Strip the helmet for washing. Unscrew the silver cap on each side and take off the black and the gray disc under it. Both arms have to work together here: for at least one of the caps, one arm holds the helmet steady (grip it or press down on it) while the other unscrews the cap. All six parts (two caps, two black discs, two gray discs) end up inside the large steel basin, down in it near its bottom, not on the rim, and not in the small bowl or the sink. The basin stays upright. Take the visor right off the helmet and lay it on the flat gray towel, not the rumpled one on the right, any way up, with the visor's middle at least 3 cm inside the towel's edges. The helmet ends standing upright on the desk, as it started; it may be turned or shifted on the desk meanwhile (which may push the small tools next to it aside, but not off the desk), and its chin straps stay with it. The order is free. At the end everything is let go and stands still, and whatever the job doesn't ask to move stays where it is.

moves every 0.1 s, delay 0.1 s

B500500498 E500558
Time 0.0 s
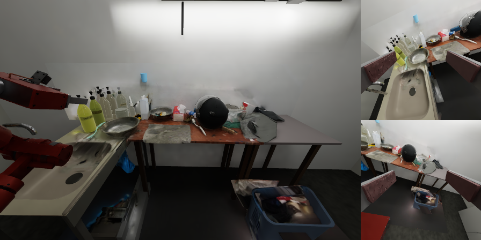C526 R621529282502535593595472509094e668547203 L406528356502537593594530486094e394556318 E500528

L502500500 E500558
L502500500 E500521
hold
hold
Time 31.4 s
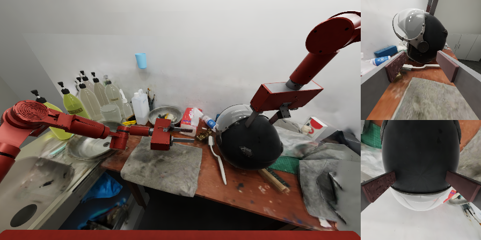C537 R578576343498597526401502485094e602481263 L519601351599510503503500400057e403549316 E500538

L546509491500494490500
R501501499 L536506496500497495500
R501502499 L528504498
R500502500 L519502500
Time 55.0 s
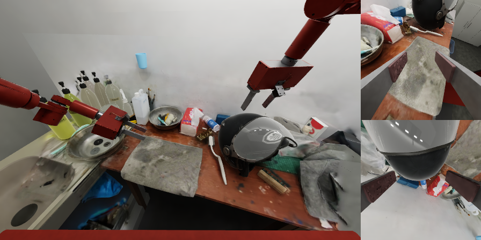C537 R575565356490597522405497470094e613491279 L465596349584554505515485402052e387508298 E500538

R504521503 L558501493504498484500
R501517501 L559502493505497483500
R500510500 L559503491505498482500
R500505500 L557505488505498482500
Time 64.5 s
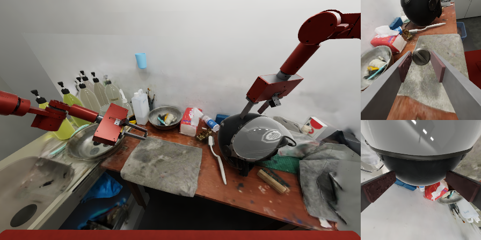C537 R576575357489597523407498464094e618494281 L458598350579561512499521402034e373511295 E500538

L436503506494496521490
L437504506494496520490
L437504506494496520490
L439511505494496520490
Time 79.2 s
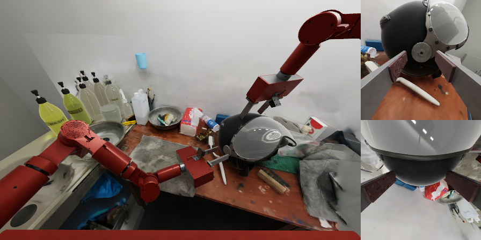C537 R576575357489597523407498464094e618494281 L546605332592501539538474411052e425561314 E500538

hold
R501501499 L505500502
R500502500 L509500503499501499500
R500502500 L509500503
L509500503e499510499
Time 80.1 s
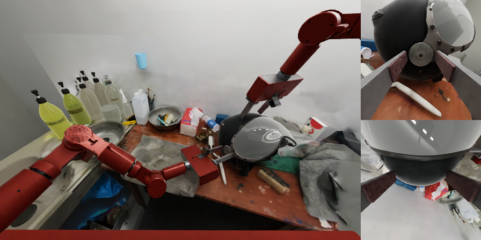C537 R576575357489597523407498464094e618494281 L551605333593501538537473411052e426566314 E500538

L501500500500500500482e494509500
L500500500500500500482e493511500
L500500500500500500492
L500500501500500500492
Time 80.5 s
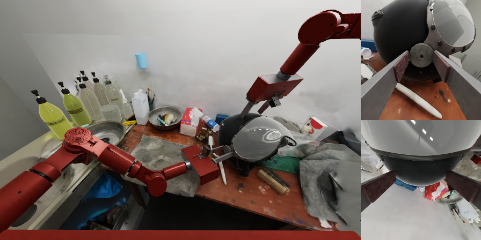C537 R576575357489597523407498464094e618494281 L551605334592501538537473411043e425568314 E500538

L500500500500500500492
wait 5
L490499496
L481498491
L467496493502500501490
L456494496503501501490
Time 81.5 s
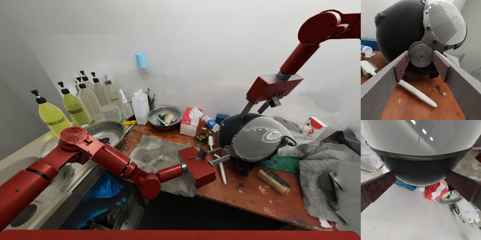C537 R576575357489597523407498464094e618494281 L546605330593501537536473411043e419567315 E500538

R502490499 L450491510510506503490
R502479499 L447489522518511505490
R502473491501495503500 L444489526519511505490e428497493
R502471483503489506500 L444490526518510504490e434499488
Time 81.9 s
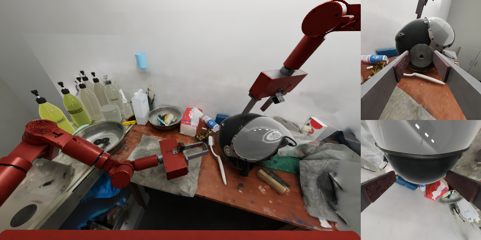C537 R578570357489597523408498462094e620494279 L524600335596499527526492404043e396562316 E500538

R503480471505480512489 L443493522513509508490
R504490461507473517489 L441495519508507512490
R505492458507472518488e563523464 L441493517504505515490
R504493457507472518490e554529469 L441494515501504518490
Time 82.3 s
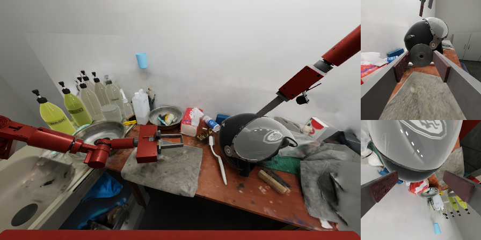C537 R579563343463590522427487433082e639498267 L500599343598511514513509401043e375551310 E500538

R504496459508472518488 L440494513500504518490
R505499461508471518491 L440495511500504517490
R505503464507473518488 L440497510500504516490
R504507466507476519490 L440498510499504516490
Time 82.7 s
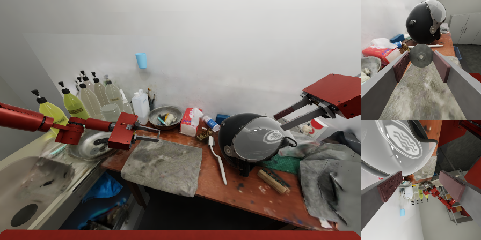C537 R580561325434574508469483407065e660514257 L474598349593536507504509400043e369527302 E500538

R504514469511489522488 L440499509497500519490
R504519472514500525490 L440500509496496523490
R505524477515503526487 L439501509496494523490
R505529480514504526489 L439501508496494523490
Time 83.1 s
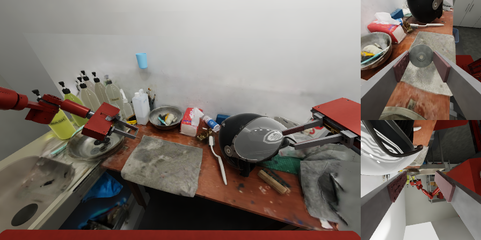C537 R582568312412547509488496401049e673536243 L447598353578563506505504400043e374511296 E500538

R504530484513504526487 L439503507496494523490
R502531486513503526490 L439502507496495522490
R497529494498510522491 L439503507495495522490
R492528500485516519494 L440504506495494522490
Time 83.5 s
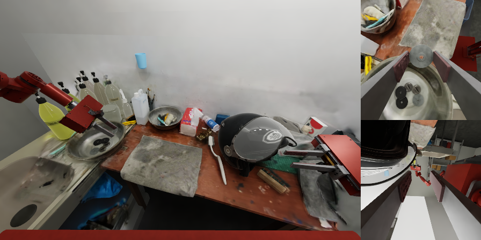C537 R582580305402508519481509402032e676549230 L420600356552585507513500401043e384501293 E500538

R488522505480516513495 L441512506496494522490
R486515510478515510500 L442519507495494523490
R489510509483512508500 L452532507497497513490
R492510506487509505500 L461543507
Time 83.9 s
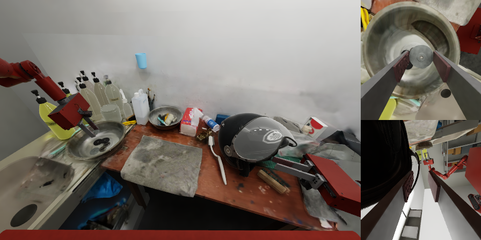C537 R577588308409497541460477411026e676548231 L396606360522597504521500402043e393503297 E500538

R494506504491506503500 L470543505
R496503502494503502500 L479540503
R498501501497501501500 L486532502
Re500497506 L490525502
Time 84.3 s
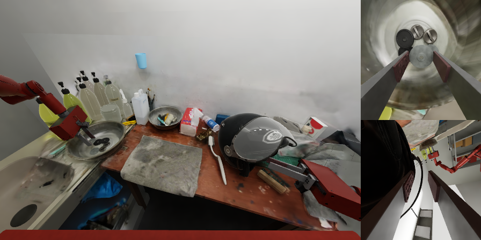C537 R575590310413499548455465418026e676547232 L384623361521598504521499402043e387513303 E500538

Re500496506 L493516501
L495510500
L498505501
hold
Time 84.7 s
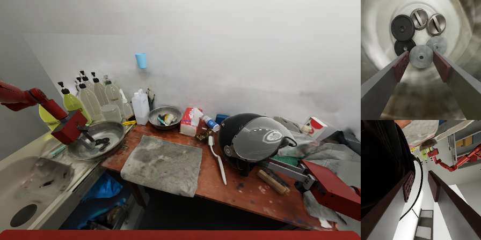C537 R575590310413499548455464418026e676546234 L381629362521598504522499402043e384518306 E500538

hold
hold
hold
R494499502501501501500 L500500500500500500514
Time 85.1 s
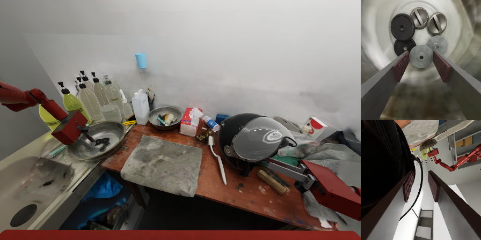C537 R575590310413499548455464418026e676546234 L381629362521598504522499402043e384518306 E500538

R488498505 L500500500500500500513
R485499507 L500492499500500500484
R484500509 L499485498500500500479
R485501508 L499475497500500500492
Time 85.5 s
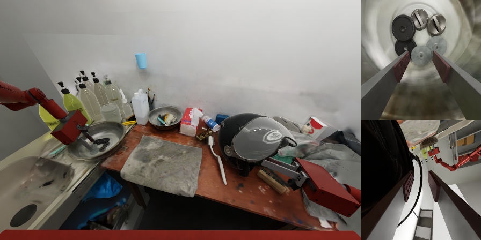C537 R570590312413498549454465418026e675546242 L381628362521598504522500402040e385517305 E500538

R487500506 L499467496
R491500504 L501461494
R494500503 L503459491
R497500502500500500474e498496509 L507458488
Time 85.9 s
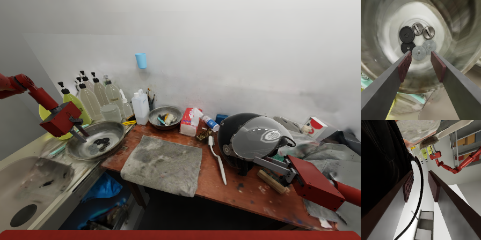C537 R565590315413498549455464418026e674546249 L381613360521598504522499402035e387509300 E500538

R499500501500500500474e498495507 L509459485
R500500500500500500490 L508465486
R500500500500500500495 L507470488
R500500500500500500495 L506477491
